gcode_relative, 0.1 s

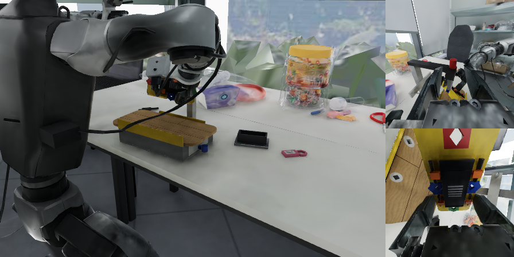R 270 -102 151, 46 63 -63, 55 35 76, 64. L 240 -30 302, 38 -93 1, -93 -38 2, 41. Camera -289 -607 359, 71 59 -38, 64 -77 0

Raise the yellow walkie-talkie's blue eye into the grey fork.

T1 G91 G1 X0.5 Y3.7 Z3.5 A2.3 B-2.6 C2.3 S23.2
T2 G91 G1 X0.0 Y0.0 Z0.0 A0.0 B0.0 C0.0 S42.2
